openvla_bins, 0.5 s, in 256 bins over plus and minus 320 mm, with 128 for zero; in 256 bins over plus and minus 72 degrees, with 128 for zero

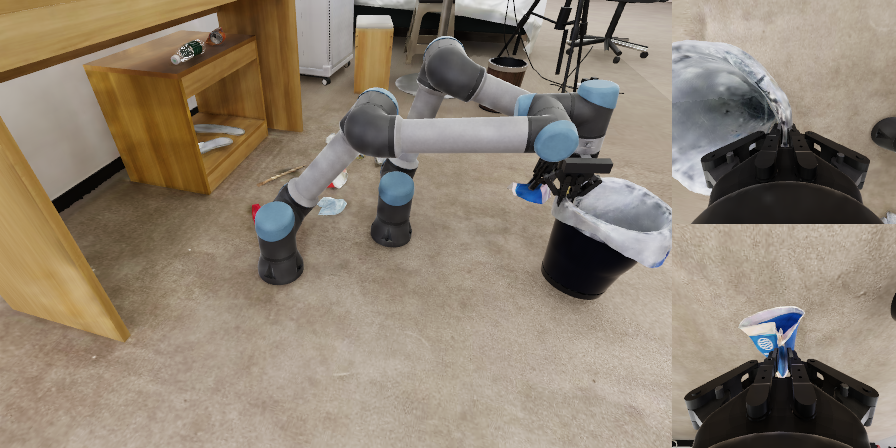R 699 -143 1293, -33 69 64, -17 63 -76, 13. L 600 -58 958, 12 79 60, -96 -7 29, 7. Camera 885, 0 -78 -63

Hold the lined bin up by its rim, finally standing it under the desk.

128 128 128 128 128 128 0 109 110 120 129 131 131 0
